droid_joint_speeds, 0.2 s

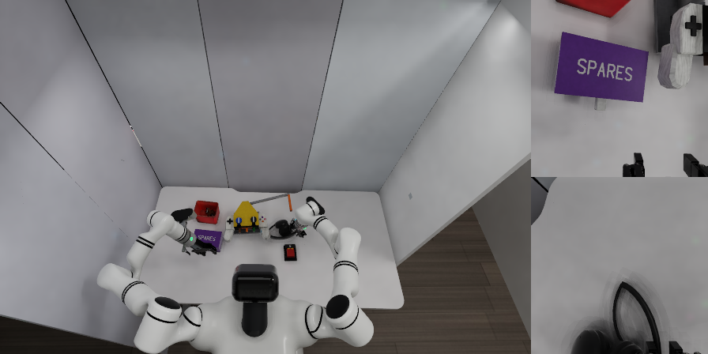R joints 61 98 -133 -41 -112 -62 260, 451 -192 50, 16 3 -99, -74 -65 -14, 18. L joints -30 -81 100 86 102 91 -205, 317 202 153, 0 -38 -93, -1 -93 38, 47. Camera -121 -16 1337, 57 -2 -82, -1 -100 1

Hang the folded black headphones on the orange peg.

[0.02, 0.09, 0.00, 0.17, 0.01, 0.07, -0.08, 0.73, 0.00, 0.00, 0.00, 0.00, 0.00, 0.00, 0.00, 0.26]
